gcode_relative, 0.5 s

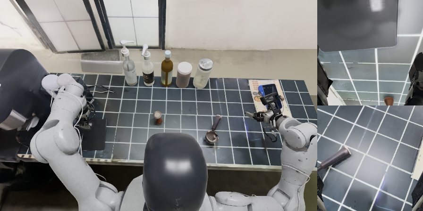R 456 -436 243, 75 33 -57, 40 -91 1, 121. L 415 439 101, -9 -1 -100, 99 -6 -9, 107. Camera 16 22 1070, 46 3 -89, 5 -100 -1

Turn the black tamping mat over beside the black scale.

T2 G91 G1 X10.1 Y0.4 Z-38.2 A0.6 B1.5 C8.3 S99.8
